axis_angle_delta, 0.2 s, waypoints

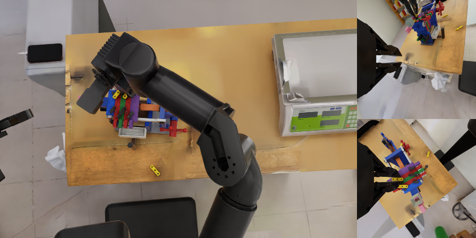R 494 -48 213, 0 1 -100, 62 79 1, 12. L 438 254 220, 49 -31 -82, -11 91 -41, 21. Camera 206 -187 1113, 21 -1 -98, -6 -100 0

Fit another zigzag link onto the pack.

right position: 0.0 0.0 -0.3; rotation: -0.85 0.48 -0.20 0.1; gripper: 0.0
left position: 0.0 0.0 0.0; gripper: 2.1
